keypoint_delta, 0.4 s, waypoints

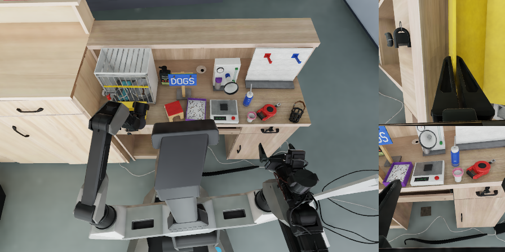R 293 692 274, -5 20 98, 99 12 2, 105. L -330 967 542, -50 71 50, 1 -57 82, 3. Camera 997, -1 89 46, 100 2 0

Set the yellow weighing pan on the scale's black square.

L494478494499505494499499501
